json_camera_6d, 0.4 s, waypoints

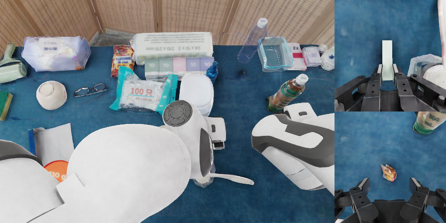R 352 93 763, -4 17 99, 98 -16 7, 71. L 132 117 798, 33 35 88, 0 93 -37, 16. Camera 819, 1 -37 -93
{"right": {"position": [0.352, 0.093, 0.763], "rotation": [-0.171, -0.973, 0.157, 0.984, -0.163, 0.065], "gripper": 0.071}, "left": {"position": [0.132, 0.117, 0.798], "rotation": [0.943, -0.118, -0.311, -0.005, 0.930, -0.369], "gripper": 0.016}}

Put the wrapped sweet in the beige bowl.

{"right": {"position": [0.352, 0.092, 0.764], "rotation": [-0.171, -0.973, 0.157, 0.985, -0.162, 0.065], "gripper": 0.070}, "left": {"position": [0.133, 0.120, 0.805], "rotation": [0.941, -0.128, -0.314, 0.003, 0.929, -0.369], "gripper": 0.036}}
